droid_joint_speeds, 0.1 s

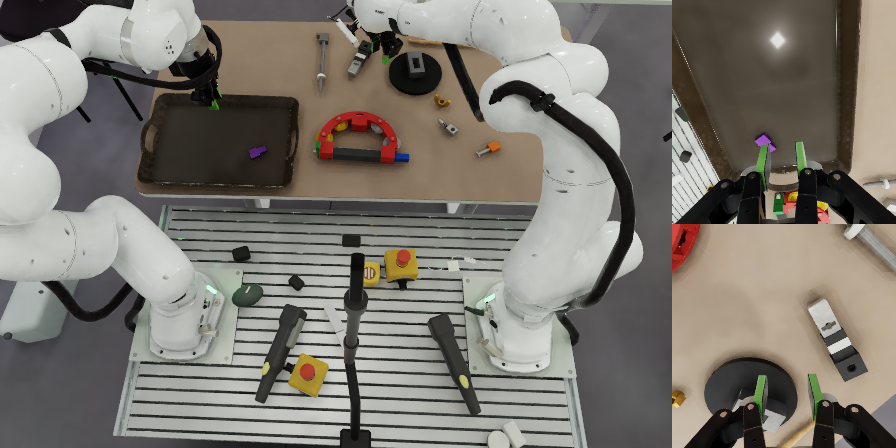R joints 21 34 12 -80 -10 115 -90, 636 -67 82, 3 -3 -100, 80 60 1, 45. L joints -40 -27 30 -143 10 120 -101, 412 338 151, -1 -8 -100, 100 -5 -1, 29. Camera -313 9 1073, 41 2 -91, 4 -100 -1

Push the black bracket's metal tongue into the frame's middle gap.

[0.08, 0.55, 0.12, 0.74, -0.25, -0.15, -0.95, 0.49, 0.02, 0.01, -0.03, -0.01, 0.01, -0.01, -0.01, 0.67]
